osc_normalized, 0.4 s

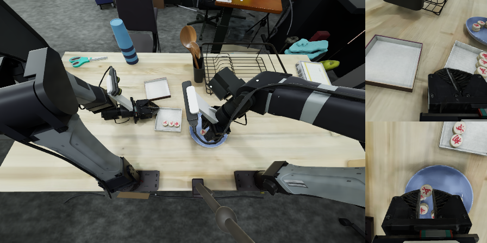R 179 -27 67, -9 35 -93, 99 14 -4, 23. L 308 178 31, 31 -90 -30, -92 -36 12, 0. Camera 21 65 525, 40 -1 -92, 0 -100 2

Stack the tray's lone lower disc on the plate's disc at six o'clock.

[-0.042, -0.131, -0.079, -0.015, 0.016, 0.051, 0.65, 0.000, 0.000, 0.000, 0.000, -0.008, 0.000, 1.00]
